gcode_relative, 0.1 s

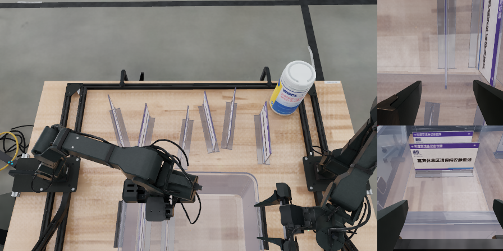R -188 -181 188, 2 88 -47, 100 -2 0, 80. L -122 84 195, -6 -7 -100, 2 100 -8, 49. Camera -312 16 1037, 44 0 -90, -1 -100 0

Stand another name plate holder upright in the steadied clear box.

T1 G91 G1 X-0.2 Y0.0 Z-0.4
T2 G91 G1 X11.8 Y4.1 Z5.5 A-0.3 B0.9 C-0.2 S49.7
